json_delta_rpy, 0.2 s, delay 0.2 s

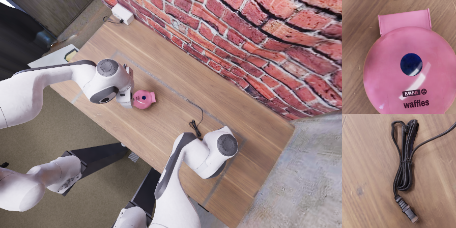R 603 -305 169, 1 -2 -100, 92 -40 2, 60. L 586 166 167, 2 -2 -100, -79 -62 -1, 77. Camera 524 -136 899, 11 8 -99, 58 -81 0

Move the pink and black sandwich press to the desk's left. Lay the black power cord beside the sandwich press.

{"right": {"position": {"x": 1.4, "y": -0.5, "z": -1.0}, "rotation": {"roll": 0.0, "pitch": 0.1, "yaw": 0.3}}, "left": {"position": {"x": 3.4, "y": -1.4, "z": 3.4}, "rotation": {"roll": 0.4, "pitch": 0.4, "yaw": -0.3}, "grip": 1.00}}
